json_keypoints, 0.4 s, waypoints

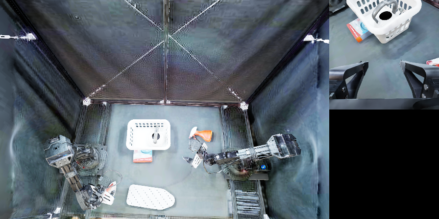R 37 -136 136, 30 67 -68, 84 -53 -15, 62. L -173 316 53, 39 -17 -91, 40 92 0, 53. Camera -220 -7 1244, 44 1 -90, 3 -100 1
{"right": {"points": [0.5, -216.6, 217.6, 2.3, -114.3, 142.6, 71.0, -157.6, 130.2]}, "left": {"points": [-219.5, 335.5, 161.9, -158.8, 349.0, 53.0, -187.7, 282.2, 53.0]}}

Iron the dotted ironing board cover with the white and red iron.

{"right": {"points": [0.5, -216.5, 217.7, 2.3, -114.2, 142.8, 71.0, -157.5, 130.3]}, "left": {"points": [-219.1, 334.3, 161.8, -159.0, 345.8, 53.0, -185.9, 283.0, 53.0]}}
